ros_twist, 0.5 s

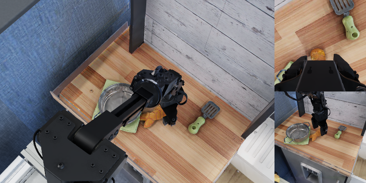R 313 35 36, 2 0 -100, -45 -89 0, 49. Camera 74 -101 769, 29 26 -92, 66 -75 0

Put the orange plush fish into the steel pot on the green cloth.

twist: {linear: {x: -0.002, y: 0.000, z: -0.027}, angular: {x: 0.01, y: 0.00, z: 0.09}}
gripper: {position: 0.049}
